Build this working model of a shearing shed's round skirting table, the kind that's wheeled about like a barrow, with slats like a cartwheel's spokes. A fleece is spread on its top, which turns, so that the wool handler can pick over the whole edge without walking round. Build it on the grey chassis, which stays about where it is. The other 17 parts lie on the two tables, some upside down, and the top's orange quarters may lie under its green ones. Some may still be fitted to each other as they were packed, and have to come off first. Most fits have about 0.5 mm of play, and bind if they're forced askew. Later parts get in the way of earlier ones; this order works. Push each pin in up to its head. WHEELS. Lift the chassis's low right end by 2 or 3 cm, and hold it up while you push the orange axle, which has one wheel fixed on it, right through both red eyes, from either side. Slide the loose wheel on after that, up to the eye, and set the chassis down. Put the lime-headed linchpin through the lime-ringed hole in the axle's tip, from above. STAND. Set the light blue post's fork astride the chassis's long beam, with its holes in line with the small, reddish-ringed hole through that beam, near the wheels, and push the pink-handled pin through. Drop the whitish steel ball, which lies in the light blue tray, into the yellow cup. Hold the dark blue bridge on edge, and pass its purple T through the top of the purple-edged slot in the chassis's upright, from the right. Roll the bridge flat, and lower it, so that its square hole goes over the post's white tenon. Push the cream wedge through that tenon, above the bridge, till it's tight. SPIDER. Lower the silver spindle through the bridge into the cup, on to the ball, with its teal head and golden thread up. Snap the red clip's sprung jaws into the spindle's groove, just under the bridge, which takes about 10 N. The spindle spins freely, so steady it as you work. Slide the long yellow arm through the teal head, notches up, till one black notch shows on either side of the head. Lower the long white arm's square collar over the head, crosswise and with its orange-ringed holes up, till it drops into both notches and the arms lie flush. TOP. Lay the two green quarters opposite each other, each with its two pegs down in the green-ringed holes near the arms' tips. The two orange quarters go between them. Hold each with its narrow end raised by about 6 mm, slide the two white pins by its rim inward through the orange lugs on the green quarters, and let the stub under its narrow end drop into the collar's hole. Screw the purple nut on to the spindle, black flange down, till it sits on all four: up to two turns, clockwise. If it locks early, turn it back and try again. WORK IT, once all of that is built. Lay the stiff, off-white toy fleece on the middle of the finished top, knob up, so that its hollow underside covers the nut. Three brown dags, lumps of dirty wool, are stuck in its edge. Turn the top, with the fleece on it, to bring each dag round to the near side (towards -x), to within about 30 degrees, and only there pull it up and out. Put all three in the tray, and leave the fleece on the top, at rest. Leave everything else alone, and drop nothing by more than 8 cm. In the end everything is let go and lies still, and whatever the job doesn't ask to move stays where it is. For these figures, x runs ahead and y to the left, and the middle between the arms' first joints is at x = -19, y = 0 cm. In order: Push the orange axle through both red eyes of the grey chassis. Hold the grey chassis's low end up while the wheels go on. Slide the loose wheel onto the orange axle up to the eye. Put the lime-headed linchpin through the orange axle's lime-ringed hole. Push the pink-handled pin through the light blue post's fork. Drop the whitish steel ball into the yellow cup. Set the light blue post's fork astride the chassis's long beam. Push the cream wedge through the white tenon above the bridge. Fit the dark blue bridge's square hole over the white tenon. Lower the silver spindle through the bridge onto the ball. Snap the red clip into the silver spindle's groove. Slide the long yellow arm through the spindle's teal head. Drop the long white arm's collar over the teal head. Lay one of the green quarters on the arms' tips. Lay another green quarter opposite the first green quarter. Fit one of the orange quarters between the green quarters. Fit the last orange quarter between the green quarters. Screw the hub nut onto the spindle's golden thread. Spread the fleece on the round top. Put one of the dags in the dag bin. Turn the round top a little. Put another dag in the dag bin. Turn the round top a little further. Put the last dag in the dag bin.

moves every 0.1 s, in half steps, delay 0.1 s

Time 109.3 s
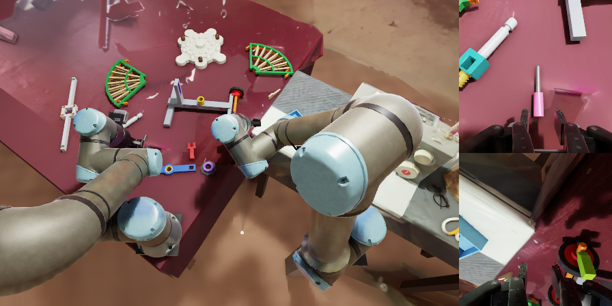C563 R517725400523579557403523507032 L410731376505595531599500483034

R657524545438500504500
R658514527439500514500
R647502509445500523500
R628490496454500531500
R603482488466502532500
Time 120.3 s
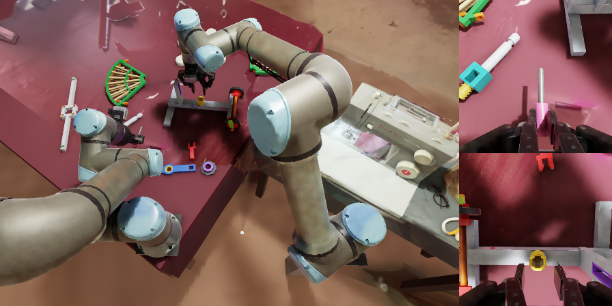C563 R468717430500600500401500510039 L410729381506593537599500485015

R500490500500500500507
hold
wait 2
R506500500500502500500
R518494501500508500500
R538490504500518500500
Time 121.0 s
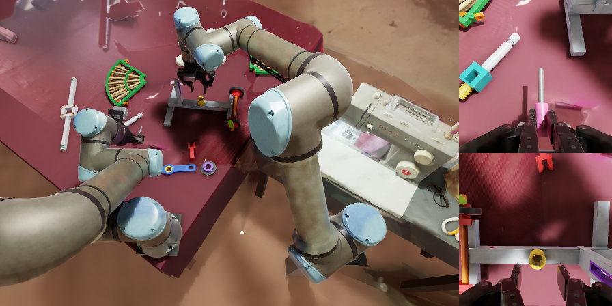C563 R469715430500600500401500511046 L410729381506593537599500485015

R560484506500528502500
R579480507500538502500
R597474506502546504500
R612472501502556504500
R626470495502562504500
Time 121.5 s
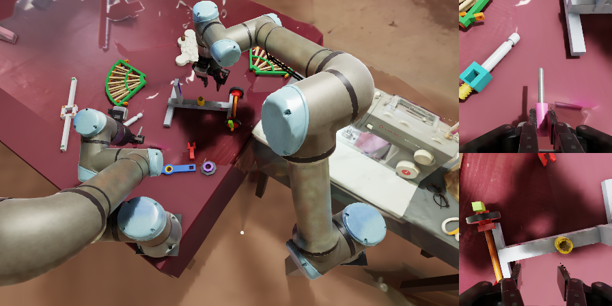C563 R484710431499600501407498536046 L410729381506593537599500485015

R636470488500568504500
R643472480502574506500
R648478469502578506500
R650482457502584506500
R649488445500586506500
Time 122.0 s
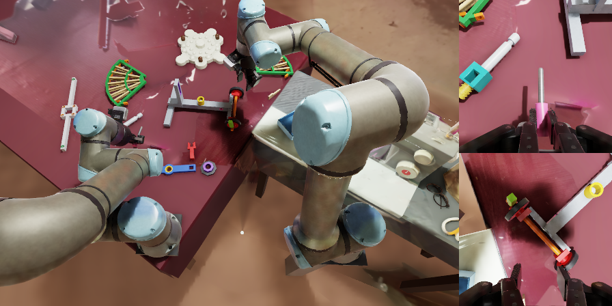C563 R515704427496600504441494580046 L410729381506593537599500485015

R646494433502590508500
R642500426502590508500
R633508416502592508500
R623516411503592510500
R611526403503590510500
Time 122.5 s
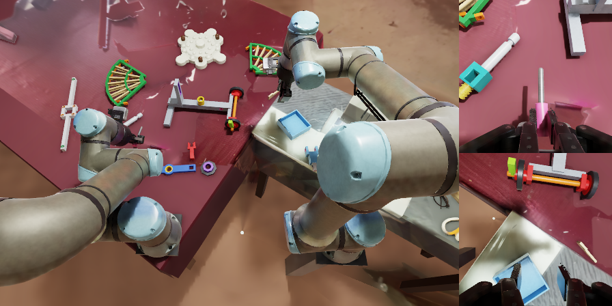C563 R547703411495599509507491599046 L410729381506593537599500485015

R598532402503588510500
R586538401501588510500
R574542403503586510500
R563548408503582510500
R551552413502576508500
